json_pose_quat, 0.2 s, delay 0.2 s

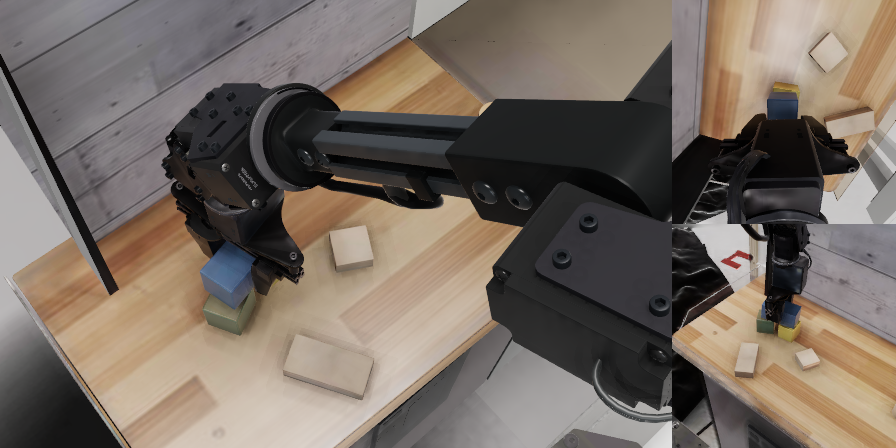R 312 46 54, 1 0 -100, -97 -25 -1, 34. Camera 94 157 568, 34 -31 -89, -67 -75 1
{"arm": {"position": [0.312, 0.046, 0.054], "rotation": [0.003, -0.789, 0.614, -0.001], "gripper": 0.034}}

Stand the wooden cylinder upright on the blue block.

{"arm": {"position": [0.312, 0.034, 0.098], "rotation": [0.010, -0.783, 0.622, -0.002], "gripper": 0.050}}
